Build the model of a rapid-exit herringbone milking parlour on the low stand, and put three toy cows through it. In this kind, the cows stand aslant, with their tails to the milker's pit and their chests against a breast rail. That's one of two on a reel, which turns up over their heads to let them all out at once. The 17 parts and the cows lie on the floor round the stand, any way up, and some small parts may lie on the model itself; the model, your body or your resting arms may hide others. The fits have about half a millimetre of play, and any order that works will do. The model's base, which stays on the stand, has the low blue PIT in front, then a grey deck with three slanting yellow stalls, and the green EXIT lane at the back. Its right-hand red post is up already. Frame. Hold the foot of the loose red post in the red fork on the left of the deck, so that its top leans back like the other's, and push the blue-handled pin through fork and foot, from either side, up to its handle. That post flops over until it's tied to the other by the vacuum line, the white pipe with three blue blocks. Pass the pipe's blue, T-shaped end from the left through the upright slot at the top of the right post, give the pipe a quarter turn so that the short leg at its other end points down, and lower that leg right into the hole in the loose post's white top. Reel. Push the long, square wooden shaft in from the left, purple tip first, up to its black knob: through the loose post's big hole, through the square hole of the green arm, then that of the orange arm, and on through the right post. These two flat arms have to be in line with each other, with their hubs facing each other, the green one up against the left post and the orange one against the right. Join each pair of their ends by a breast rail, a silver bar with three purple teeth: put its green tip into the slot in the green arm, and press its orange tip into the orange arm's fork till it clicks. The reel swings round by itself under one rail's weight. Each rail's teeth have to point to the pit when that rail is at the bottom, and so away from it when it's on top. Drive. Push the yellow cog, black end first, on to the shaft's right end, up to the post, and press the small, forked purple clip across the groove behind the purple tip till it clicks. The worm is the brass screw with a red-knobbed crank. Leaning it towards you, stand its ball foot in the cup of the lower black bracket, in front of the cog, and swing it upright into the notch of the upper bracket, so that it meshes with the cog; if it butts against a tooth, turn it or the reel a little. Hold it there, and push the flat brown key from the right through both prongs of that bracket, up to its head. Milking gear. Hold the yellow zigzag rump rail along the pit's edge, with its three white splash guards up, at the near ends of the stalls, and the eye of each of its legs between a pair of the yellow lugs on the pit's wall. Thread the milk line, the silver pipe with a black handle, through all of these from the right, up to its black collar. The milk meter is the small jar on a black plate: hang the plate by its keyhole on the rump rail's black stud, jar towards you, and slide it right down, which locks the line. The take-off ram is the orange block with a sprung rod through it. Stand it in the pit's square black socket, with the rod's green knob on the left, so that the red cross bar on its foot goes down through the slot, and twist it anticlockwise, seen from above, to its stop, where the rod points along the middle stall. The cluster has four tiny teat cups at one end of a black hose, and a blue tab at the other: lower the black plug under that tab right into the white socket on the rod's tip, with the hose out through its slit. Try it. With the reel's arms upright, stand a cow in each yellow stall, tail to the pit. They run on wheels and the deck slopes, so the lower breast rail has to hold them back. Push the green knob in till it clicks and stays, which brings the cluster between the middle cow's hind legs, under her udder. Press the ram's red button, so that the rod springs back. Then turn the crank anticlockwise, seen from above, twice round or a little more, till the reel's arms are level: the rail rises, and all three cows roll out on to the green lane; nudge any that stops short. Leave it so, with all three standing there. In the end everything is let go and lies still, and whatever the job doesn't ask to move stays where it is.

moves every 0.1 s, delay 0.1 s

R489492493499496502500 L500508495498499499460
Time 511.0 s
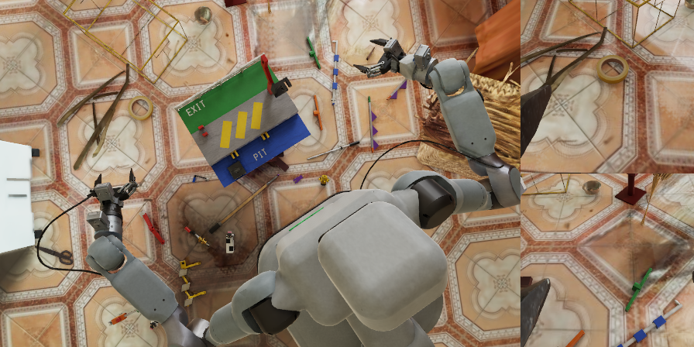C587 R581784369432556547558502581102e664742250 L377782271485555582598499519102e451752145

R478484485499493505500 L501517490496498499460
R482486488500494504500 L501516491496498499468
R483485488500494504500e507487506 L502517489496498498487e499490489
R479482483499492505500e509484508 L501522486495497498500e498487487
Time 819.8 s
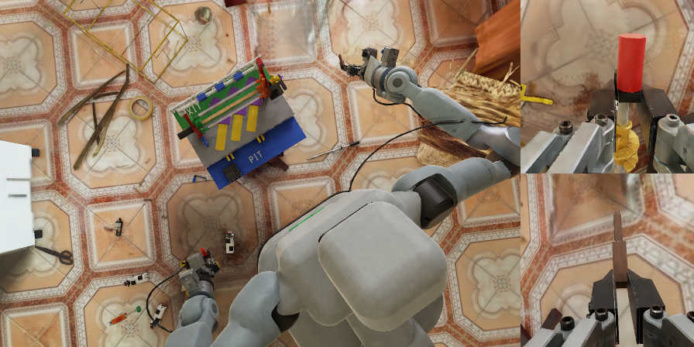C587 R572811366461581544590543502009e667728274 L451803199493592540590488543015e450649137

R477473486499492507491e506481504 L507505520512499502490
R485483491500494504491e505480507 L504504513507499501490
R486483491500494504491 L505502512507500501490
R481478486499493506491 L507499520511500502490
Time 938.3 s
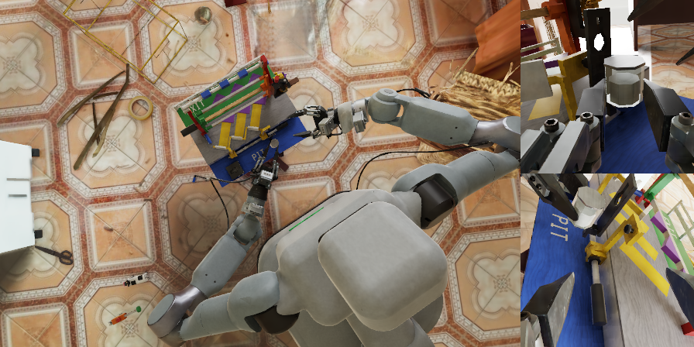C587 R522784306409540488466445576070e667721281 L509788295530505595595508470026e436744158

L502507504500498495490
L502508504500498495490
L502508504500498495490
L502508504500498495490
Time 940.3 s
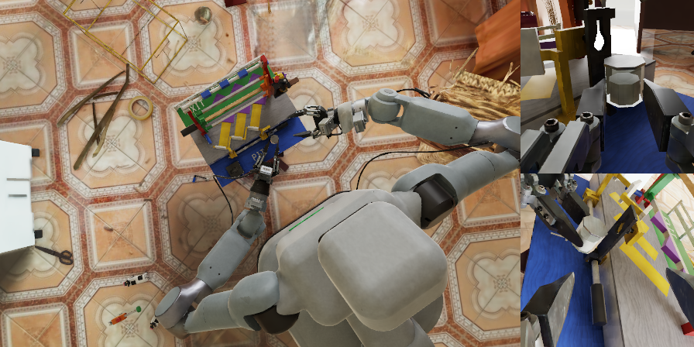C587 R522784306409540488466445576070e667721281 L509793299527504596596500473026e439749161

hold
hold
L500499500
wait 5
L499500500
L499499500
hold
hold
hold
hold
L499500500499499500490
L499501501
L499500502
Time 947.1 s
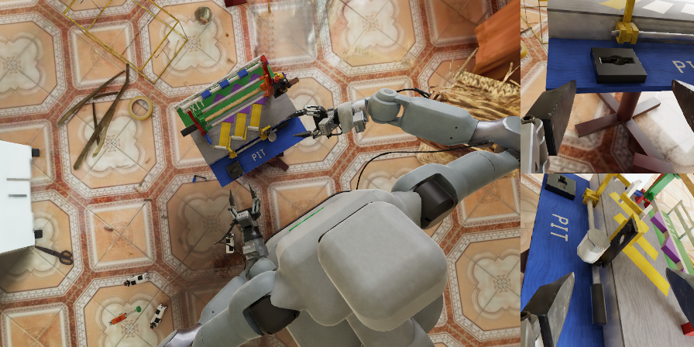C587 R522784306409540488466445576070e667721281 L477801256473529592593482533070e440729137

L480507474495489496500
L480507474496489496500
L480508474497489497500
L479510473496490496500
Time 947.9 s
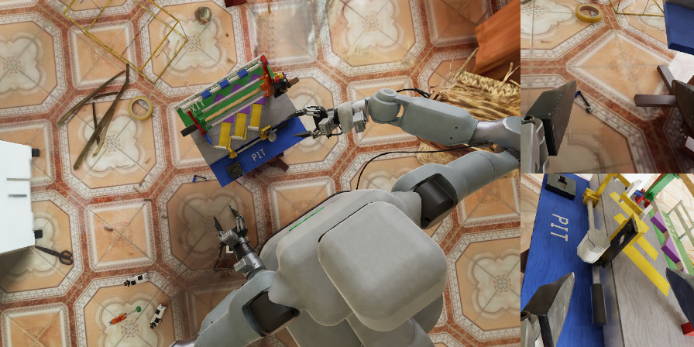C587 R522784306409540488466445576070e667721281 L461809234450543575575477563070e441722132

L479514474497491497500
L478513474497491497500
L478514472497491496500
L477512473497491497500
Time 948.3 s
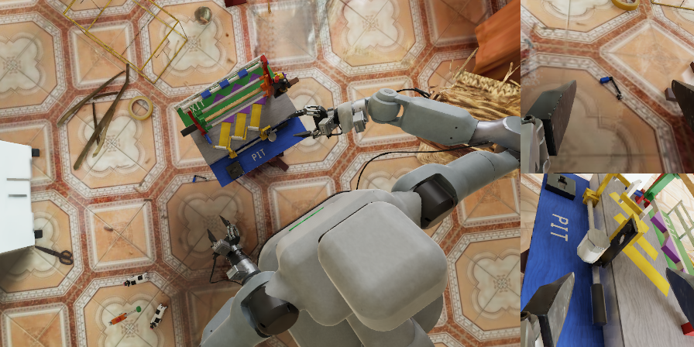C587 R522784306409540488466445576070e667721281 L453815223444550566564476573070e447718125

L477512472497490498500
L478511474497491497500e521490483
L478511473497491497500
L476509473497491498500
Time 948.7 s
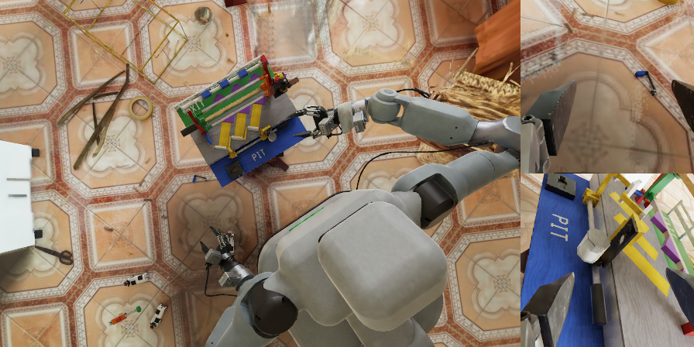C587 R522784306409540488466445576070e667721281 L444821212438556556552476582070e455713117

L477509475497491498500e513492490
L477508475498491498500e514493490
L476508474497491498500
L476508474497491498500
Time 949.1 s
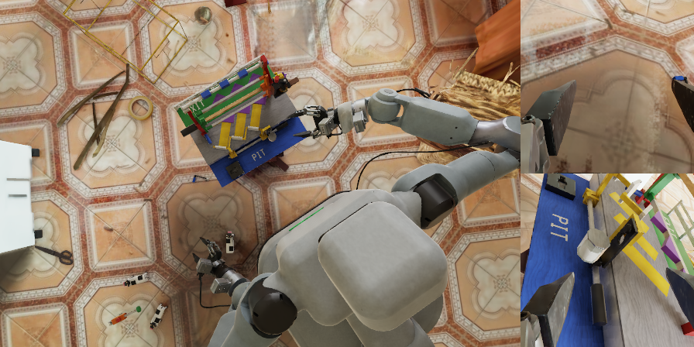C587 R522784306409540488466445576070e667721281 L435825200434561544539477589070e459710114

L476506476497491499500e518495489
L476506475497491499500e527497485
L476506473497491498500
L474506475497492499500
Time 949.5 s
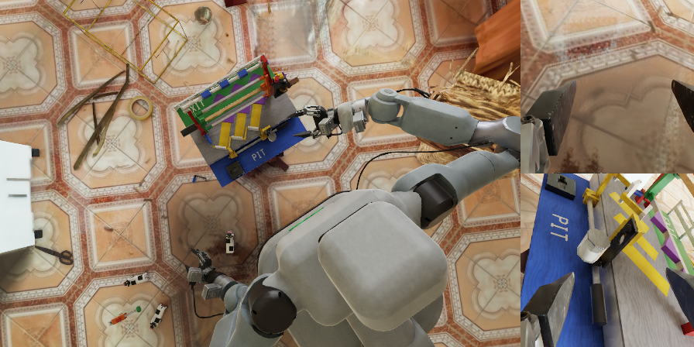C587 R522784306409540488466445576070e667721281 L426829189431565532525480595070e465708110

L475506476497492499500e528504488
L476506476497492499500e538508485
L474506473498490500500
L472507476498492500500
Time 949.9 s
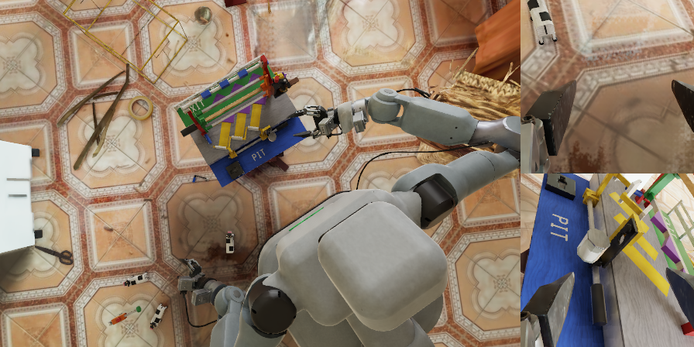C587 R522784306409540488466445576070e667721281 L417832178429568520512484598070e474709107

L473508478498493499500e520512496
L473508477498493500500e524515495
L472508476498491500500
L473508477498492500500
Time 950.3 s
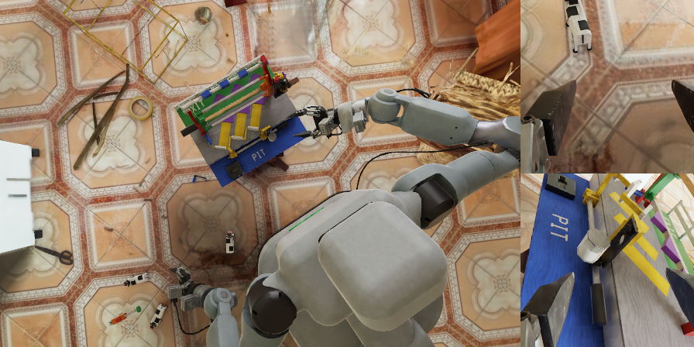C587 R522784306409540488466445576070e667721281 L407836168429569509501487599070e480713106

L473508478498493500500
L473510477498493500500
L472510479498494500500e502515503
L472510478498494500500e502516504
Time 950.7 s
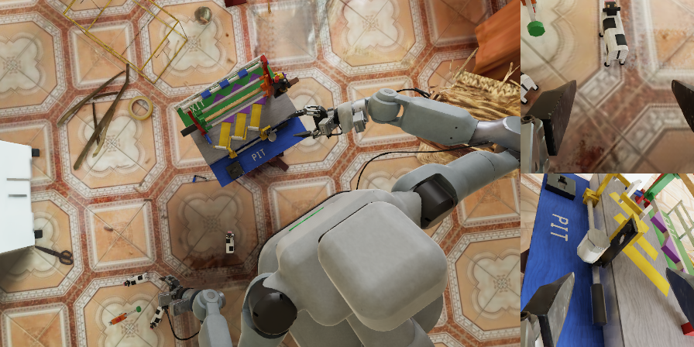C587 R522784306409540488466445576070e667721281 L398840158429570500490491599070e479717107

L473511477499492500500
L473511478499493500500
L473511478498494500500
L472511477498494500500
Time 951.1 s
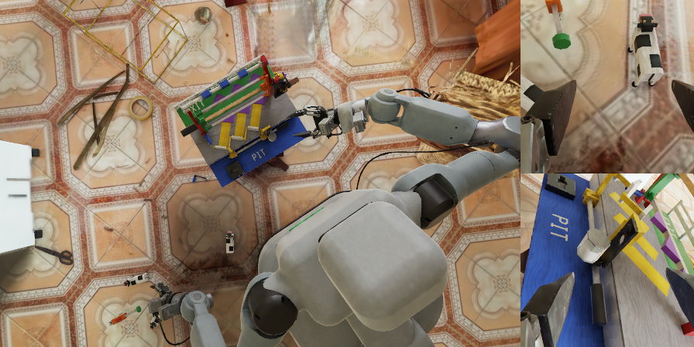C587 R522784306409540488466445576070e667721281 L388846148430571491480493598070e479723109

L473511478498494500500
L473511478498494500500
L473512478499493500500
L473512479499494500500
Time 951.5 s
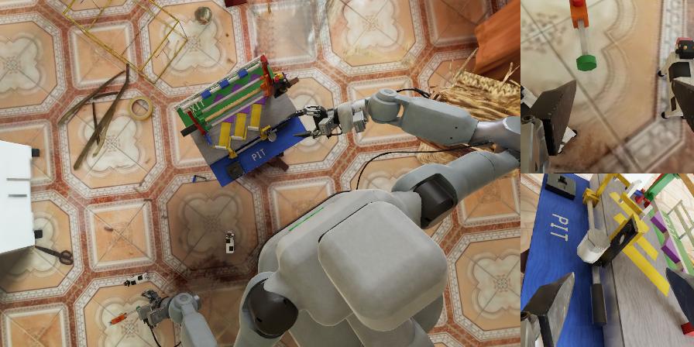C587 R522784306409540488466445576070e667721281 L378851139432571483471495595070e475729112

L473512478498494500500
L474511479498494500500e493519512
L478509483499495500500e495517511
L484507486500496500500
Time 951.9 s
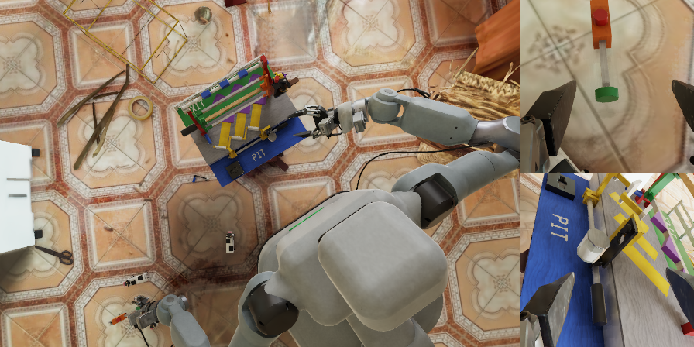C587 R522784306409540488466445576070e667721281 L368856130434571475463498593070e472736117

L487506489499497500500
L489505491499497500500
L490504494
L491503495
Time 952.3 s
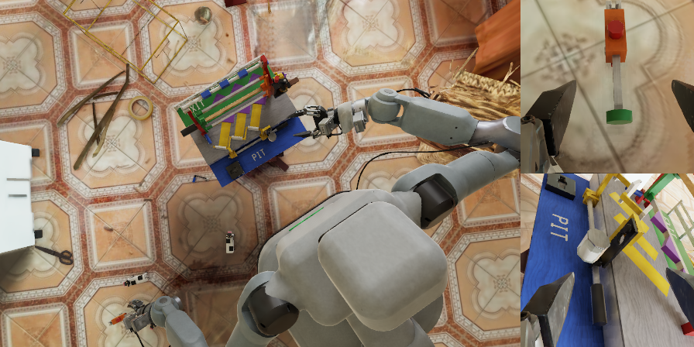C587 R522784306409540488466445576070e667721281 L364859125435571472459498591070e470740120

L492502496500499500500
L492501497
L492501498500499500500
L492501497
